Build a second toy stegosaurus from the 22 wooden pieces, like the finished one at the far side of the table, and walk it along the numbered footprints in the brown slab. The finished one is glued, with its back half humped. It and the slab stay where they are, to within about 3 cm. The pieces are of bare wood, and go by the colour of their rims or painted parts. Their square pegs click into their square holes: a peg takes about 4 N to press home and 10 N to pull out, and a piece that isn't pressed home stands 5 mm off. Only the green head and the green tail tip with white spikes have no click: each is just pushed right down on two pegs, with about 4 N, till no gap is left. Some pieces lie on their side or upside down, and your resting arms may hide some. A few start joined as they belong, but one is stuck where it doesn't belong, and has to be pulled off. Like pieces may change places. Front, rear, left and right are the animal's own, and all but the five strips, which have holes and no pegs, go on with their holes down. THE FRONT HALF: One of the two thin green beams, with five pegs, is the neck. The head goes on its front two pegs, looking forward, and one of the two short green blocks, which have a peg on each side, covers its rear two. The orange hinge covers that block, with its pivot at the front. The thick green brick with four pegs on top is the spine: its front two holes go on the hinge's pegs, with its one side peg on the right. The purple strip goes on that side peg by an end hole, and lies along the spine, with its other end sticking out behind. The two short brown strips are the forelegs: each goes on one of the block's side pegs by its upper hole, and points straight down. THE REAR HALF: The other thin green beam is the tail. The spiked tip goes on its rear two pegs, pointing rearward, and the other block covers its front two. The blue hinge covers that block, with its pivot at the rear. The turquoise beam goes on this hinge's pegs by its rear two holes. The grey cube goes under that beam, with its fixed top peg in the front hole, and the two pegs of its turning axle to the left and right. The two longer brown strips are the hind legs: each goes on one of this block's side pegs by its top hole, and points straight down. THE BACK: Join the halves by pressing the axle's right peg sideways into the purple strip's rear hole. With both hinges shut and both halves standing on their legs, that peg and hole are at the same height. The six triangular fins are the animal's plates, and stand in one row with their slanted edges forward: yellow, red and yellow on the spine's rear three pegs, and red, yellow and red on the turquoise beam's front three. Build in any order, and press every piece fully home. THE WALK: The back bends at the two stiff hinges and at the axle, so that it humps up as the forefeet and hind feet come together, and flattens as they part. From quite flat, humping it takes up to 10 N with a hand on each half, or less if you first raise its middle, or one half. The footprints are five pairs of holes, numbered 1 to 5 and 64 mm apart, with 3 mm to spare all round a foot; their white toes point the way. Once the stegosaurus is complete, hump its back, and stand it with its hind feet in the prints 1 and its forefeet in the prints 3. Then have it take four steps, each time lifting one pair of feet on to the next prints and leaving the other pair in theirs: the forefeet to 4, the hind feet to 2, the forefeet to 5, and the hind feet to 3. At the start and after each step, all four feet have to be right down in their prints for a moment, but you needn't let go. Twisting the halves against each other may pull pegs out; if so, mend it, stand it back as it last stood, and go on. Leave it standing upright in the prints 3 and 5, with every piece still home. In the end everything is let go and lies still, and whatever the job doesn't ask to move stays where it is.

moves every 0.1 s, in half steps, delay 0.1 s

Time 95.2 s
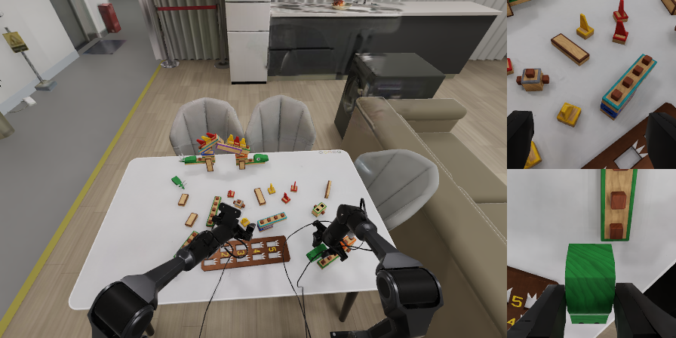C546 R562702339479598494550506414031 L491689362542559569586499448080

R543510490492492500490 L592488471509524484500
R535516488490494499490 L590486468507524484500
R525514487490496499490 L563476475507516486500
R519514487490496499490 L559474473505516484500
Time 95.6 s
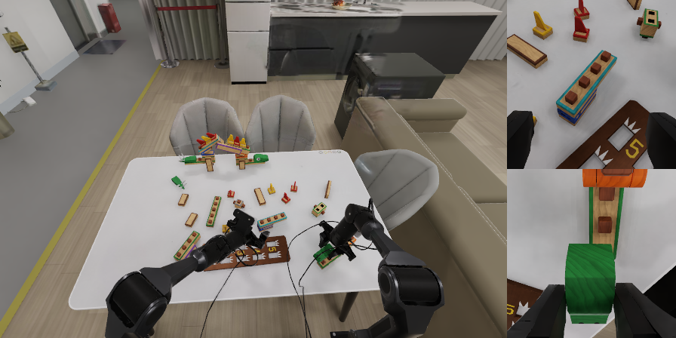C546 R567704340479597493553505415031 L504694358552557563578496438080

R513518487488498499490 L566476467505518484500
R513522487486498501490 L580482458505522482500
R513524489488498501490 L583484452505524482500
R510522491492500502490 L581482450503524482500
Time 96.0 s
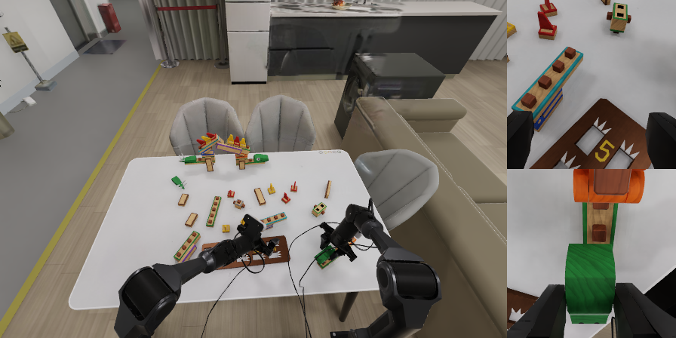C546 R568707339478597489554502416031 L515698353561556556571492430080

R506520490 L579482448501522482500
R506514490 L556470463503514484500
R504514490 L554470461503514484500
R504514492 L558472455501516484500
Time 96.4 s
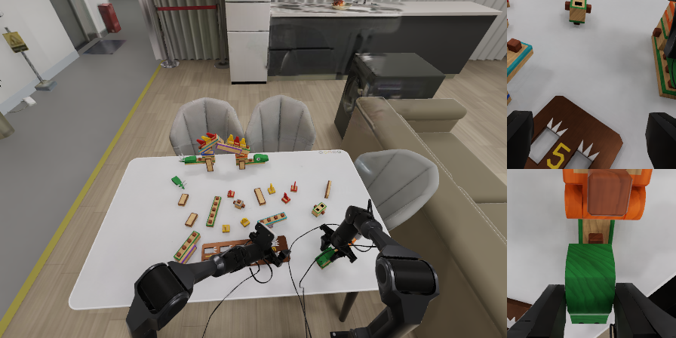C546 R569709339479597489554502416031 L524703346568555548563489423080

R504516492494502500490 L569476445501520482500
R504510492494502502490 L552468459501516484500
R503506490 L548468454501516482500
R503502490 L553470449499516482500
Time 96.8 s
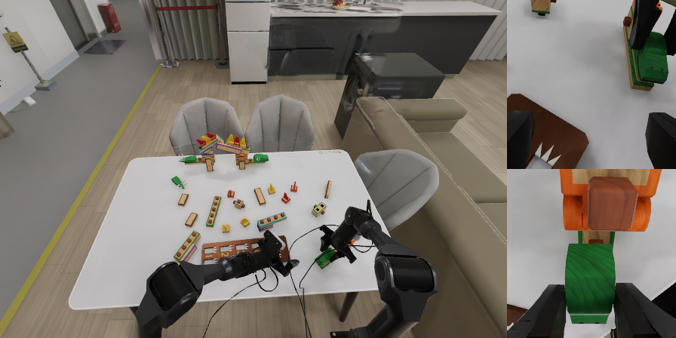C546 R569711339479597489554502416031 L532707339574554540555484418080

R503502490 L559474441499518482500
R503502490 L557476439499518482500
R503502490 L551470444499518482500
R503502490 L542466454499514482500
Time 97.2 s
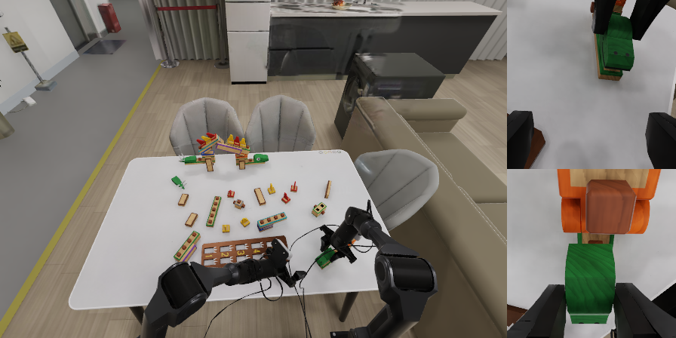C546 R569711339478597488554502416031 L539712330579553530546480414080

R501500490 L536462462499512484500
R500500492 L532458468501508484500
R498500494 L527456473501506484500
L525454477503506484500
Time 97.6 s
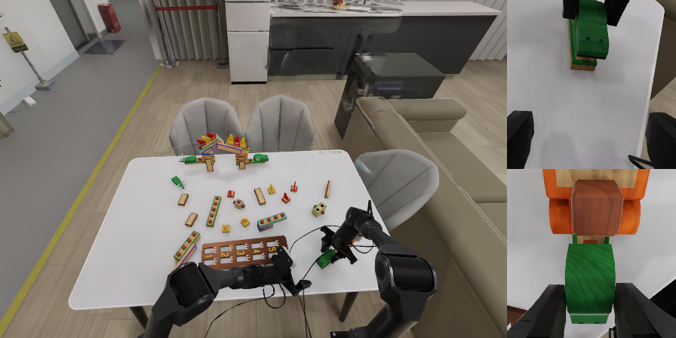C546 R569711338478597487554501416031 L543715324582552523540476412080

L521450487503504486500
L519450489503502486500
L519452489503502486500
L519454487503502486500
